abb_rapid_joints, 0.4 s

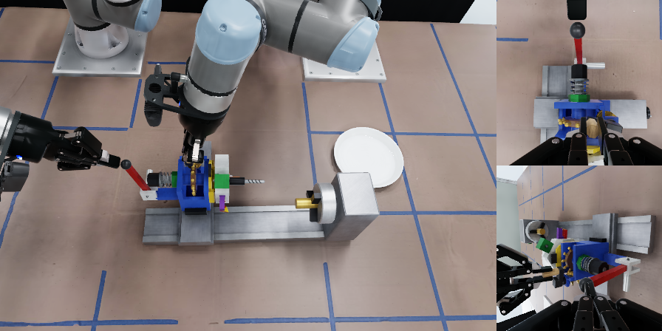R joints 71 -78 106 -92 -40 -34, 534 -200 207, -2 82 -58, 2 -58 -82, 0. L joints -114 -109 -90 -63 77 64, 512 -62 206, 2 -26 -96, -100 -3 -1, 15. Camera 869 17 792, -49 6 -87, 2 100 5
T_ROB_R: MoveAbsJ [71.1,-78.5,106.1,-91.6,-40.1,-33.8], vmax, fine, tool0;
T_ROB_R: g_MoveTo 0.0;
T_ROB_L: MoveAbsJ [-113.6,-109.1,-90.2,-63.4,76.8,63.9], vmax, fine, tool0;
T_ROB_L: g_MoveTo 14.6;

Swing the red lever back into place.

T_ROB_L: MoveAbsJ [-114.1,-109.3,-90.0,-63.6,76.9,63.4], vmax, fine, tool0;
T_ROB_L: g_MoveTo 0.0;
